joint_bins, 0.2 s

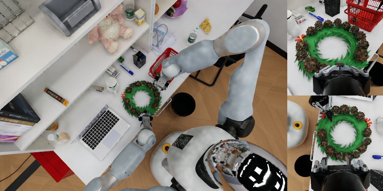R joints -107 -62 42 117 63 -10 -24, 395 -202 155, 9 13 -99, 98 15 11, 54. L joints 12 -50 72 -120 -80 21 -45, 366 -54 38, 47 -47 -74, -71 -71 0, 0. Camera 223 118 1227, 18 -20 -96, -73 -68 0

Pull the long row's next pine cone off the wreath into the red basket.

113 110 148 135 142 115 134 142 128 128 128 128 128 128 128 0
